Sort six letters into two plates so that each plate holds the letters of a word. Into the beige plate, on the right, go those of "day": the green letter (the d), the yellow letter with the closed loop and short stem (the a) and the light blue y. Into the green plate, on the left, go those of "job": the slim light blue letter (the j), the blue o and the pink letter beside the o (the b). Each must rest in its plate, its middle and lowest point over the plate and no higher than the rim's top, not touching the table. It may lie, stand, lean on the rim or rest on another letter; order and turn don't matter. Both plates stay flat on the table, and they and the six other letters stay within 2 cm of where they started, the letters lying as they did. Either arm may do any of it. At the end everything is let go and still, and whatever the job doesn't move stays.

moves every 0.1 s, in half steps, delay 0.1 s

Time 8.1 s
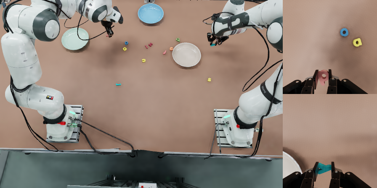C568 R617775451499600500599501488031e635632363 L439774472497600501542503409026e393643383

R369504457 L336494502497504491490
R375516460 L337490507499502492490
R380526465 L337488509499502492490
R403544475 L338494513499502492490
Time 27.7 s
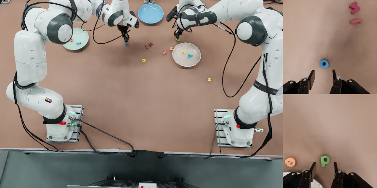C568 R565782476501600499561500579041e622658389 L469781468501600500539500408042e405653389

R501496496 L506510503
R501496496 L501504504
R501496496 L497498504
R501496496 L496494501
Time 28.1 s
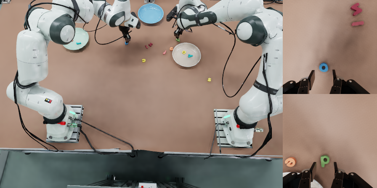C568 R565782476501600500561500579041e622658389 L471783469501600500540500408042e406655390

R501496496 L496494497
R501496496 L499496496
R501496496 L497496495
R501496496 L497496495
R501498494 L497496495
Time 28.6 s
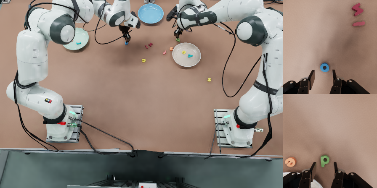C568 R565782476501600500561500579041e622658389 L471783470501600500540500408042e406655390

R501500494 L497496495
R501500494 L497496495
R501500494 L497496495
R503500496 L497496495
L497498495
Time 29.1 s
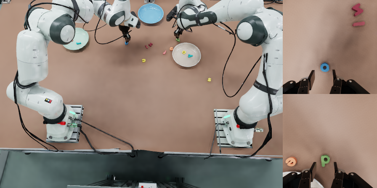C568 R565782476501600499561500579041e622658388 L471782470500600500540500408042e406655390

L499500496
L499500496
hold
hold
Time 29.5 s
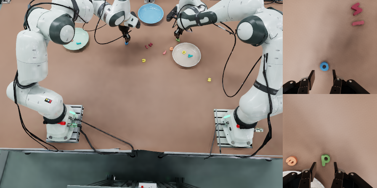C568 R565782476501600499561500579041e623657388 L470782469500600500540500408042e406654389

R498520500 L502520500
R494540499500498502500 L502540500
R494552501 L504554503
R491560507 L507562507
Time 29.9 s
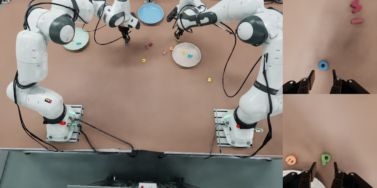C568 R566783474501600499561501579041e623658389 L470783468499600499540499408042e406654390

R492556513 L508560511
R493550517 L510552514
R495536519 L512536516
R497524522 L514524516
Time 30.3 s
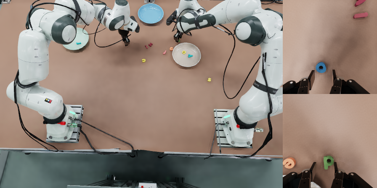C568 R565789473500600497561502579041e622660390 L469790467499600498539499408042e407657391

R497516522 L513516518
R496514524 L513512518
R497514520 L513512518
R496512515 L514512516
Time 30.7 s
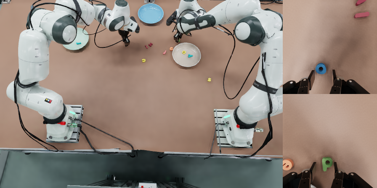C568 R565790474500600498561502580041e622661391 L469791467500600499539499408042e407658392

R494510511 L510512514
R495504505 L507510509
R496500501 L503506507
R498496500
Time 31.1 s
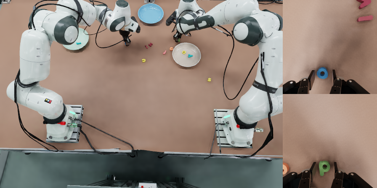C568 R565792476500600499560501580041e622663392 L471792469500600500540500408042e408659392

R500496498
R503496496 L498494498
R505498497 L499496496
R505498497 L499496496
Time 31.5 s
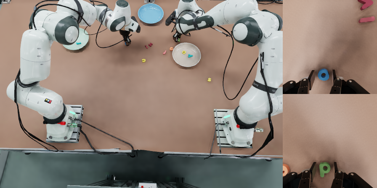C568 R564792476500600500560500580041e621663392 L471793469501600500540500408042e408660393

R503498496 L499496496
R503498496 L499496496
R503498496 L499496496
R503498496 L499496496
R503498496 L497496495
R503496496498500500460 L497496495500500502460
R503496496498500500460 L497496495500500502460
R503496496498500500460 L497494495500500500460
R501494496500500500476 L497496495500500500474
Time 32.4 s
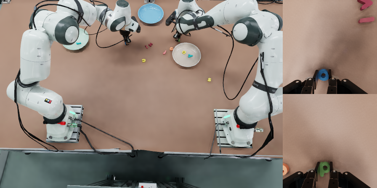C568 R565792476500600499560501580023e621663392 L471793469501600500540500408025e408660393

R500494498500500500477 L497496495500500500476
R500494498500500500477 L495498495498500502476
R501482496500500500477 L495478495498500502476
R499470496 L496458497
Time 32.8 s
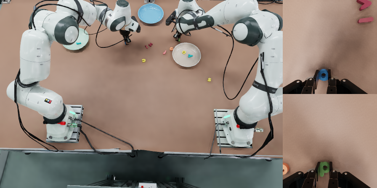C568 R565791476500600499560500580023e621663391 L471792469500600500540500408023e408659392

R500448486 L471426502
R502428476 L448404506
R505424444 L399408510
R509428416 L361422510
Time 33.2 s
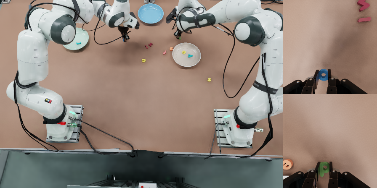C568 R565784476502600500560499580023e622659389 L466782471498600502541502409023e405654390

R517446381 L334452510495504493490
R524464358 L325476507495504493490
R526482346499504504490 L331492508495504491490
R527494342499506504490 L340500511496504489490
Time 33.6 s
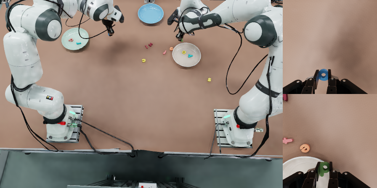C568 R567776462502600499558499581023e624647380 L439774475495600501541503409024e394645385

R526508350501506504490 L346500514498504489490
R524518362501506506490 L347498520500504490490
R519532392501506506490 L346502524500504490490
R515542419501506506490 L346506526502504490490
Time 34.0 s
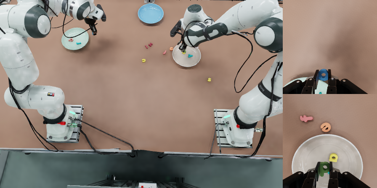C568 R570778441503600499558499582023e626638370 L412774477496600499541501409024e385641384

R505544454501506506490 L356524526502504490490
R499544480503506505490 L368540526502504488490
R494540499503506505490 L409560522502504488490
R491540507503504505490 L446578522502504488490
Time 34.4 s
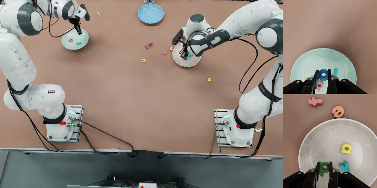C568 R573784431502600498559501581023e626637368 L386776480496600499541501409024e377641384

R488538510503504505490 L484582522502504490490
R486536510504504503490 L507578521502504490490
R484526510 L515562523501504492490
R482518511 L512548526503504492490
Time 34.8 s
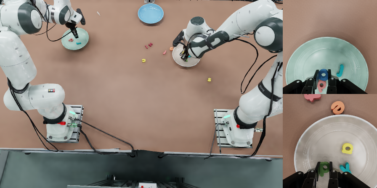C568 R574788431502600498559501581023e626638370 L380786479498600499542500409024e374645388

R482512513 L509530530503504494490
R482508513503502505490 L507518530503504494490
R483508516503502505490 L507512530503504496490
R483508516503502505490 L507510530503504496490
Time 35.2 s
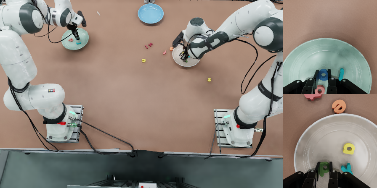C568 R573789431502600498559501581023e626639371 L381789479499600498542499409024e373647390

R486510512 L506512527503504496490
R491510509 L506512525503504496490
R493506505 L504514523503504496490
R495504503 L505512517
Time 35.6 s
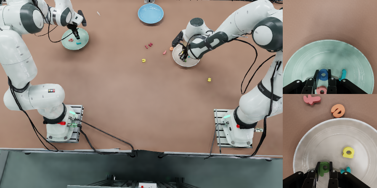C568 R572790432500600499560501580023e626639372 L381790481498600499541500409024e374648390

L505508509
L503502505
R502496500
R502496498 L500494498
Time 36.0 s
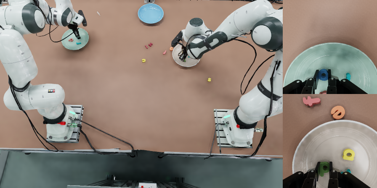C568 R571791433500600499560501580023e625640373 L382792483500600500540500408024e374649392

R502496498 L501494496
R502496498 L501496496
R502496498 L501496496
R502496498 L499496496
R502498498 L499496496
R502498498 L499496496
R502498498 L499496496
R502496498500500498514 L499496496500500500514
R502496498500500498514 L499496496500500500514
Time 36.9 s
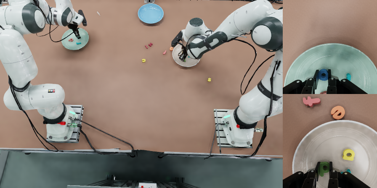C568 R571791433500600499560501580023e625640373 L382791483500600500540500408024e374649392

R502496498500500498514 L499496494500500500514
R504496499500500498508 L499496494500500500508
R504468499 L499470494
R504440499 L501442494
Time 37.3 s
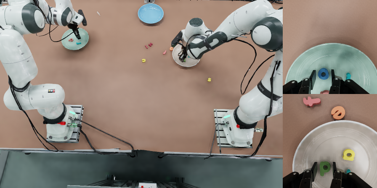C568 R571790433500600499560501580037e625640372 L382791483500600500540500408037e374649391

R502398498 L501402496
R499366494 L499370492
R500366490 L502370490
R504380488 L502382486
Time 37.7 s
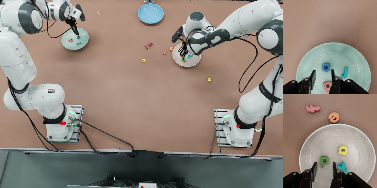C568 R571777434502600500561498579037e626635365 L381778484500600502540502408037e375643386

R506426487497496504500 L500428486
R504468486495496505500 L500470486
R502498484495496507500 L500500490
R500512486493498507500 L499512492
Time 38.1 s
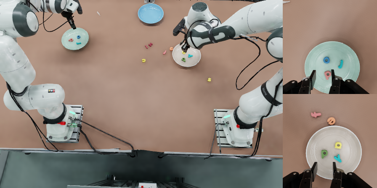C568 R571764434503600502561496579037e628629355 L382764483499600502540502408037e376637379

R500512490493498507500 L501512496
R495508491495496507500 L500508500
R495506495497496506500 L499506504
R494504499 L499506504
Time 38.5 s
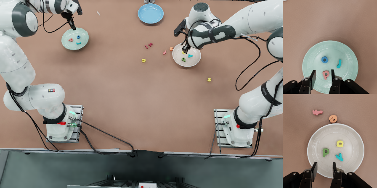C568 R572765433502600500561499579037e628629355 L382765482500600501540501408037e375637379

R494504501 L501506506
R496504501 L501504506
R496504501 L501502508
R498504502 L501498508
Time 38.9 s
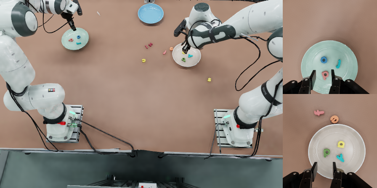C568 R572765432500600500560500580037e629629355 L382766482500600500540500408037e375637379

L499498506
hold
hold
hold
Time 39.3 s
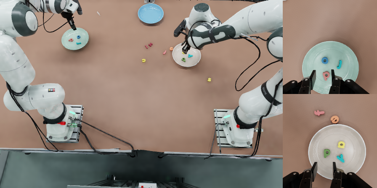C568 R572765432500600499560500580037e629629355 L382766483501600500540500408037e374638380

hold
hold
hold
hold
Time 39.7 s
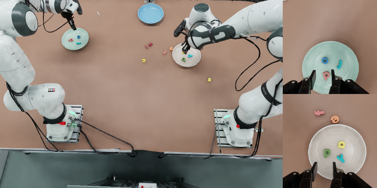C568 R572765432500600499560500580037e629629355 L382766483501600500540500408037e374638380

hold
hold
hold
hold
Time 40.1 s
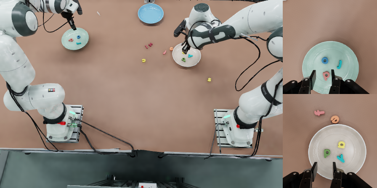C568 R572765432500600499560500580037e629629355 L382766483501600500540500408037e374638380

hold
hold
hold
hold
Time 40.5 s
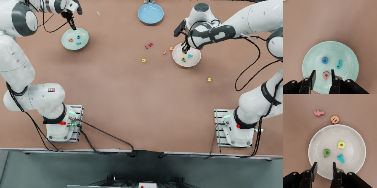C568 R571765432500600500560500580037e629629355 L382766483501600500540500408037e374638380

done
